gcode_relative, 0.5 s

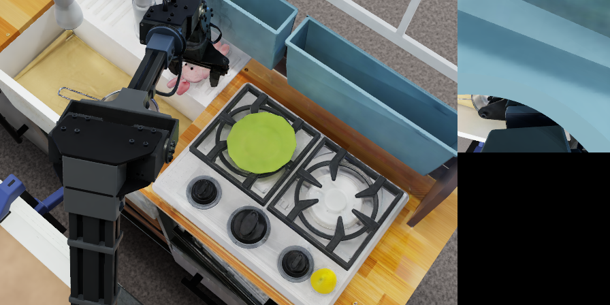R 381 194 14, 5 2 -100, 36 -93 0, 54. Camera 79 -118 753, 29 24 -93, 64 -77 0

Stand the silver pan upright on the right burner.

G91 G1 X-27.8 Y3.9 Z42.9 A-1.2 B1.7 C-13.3 S25.9
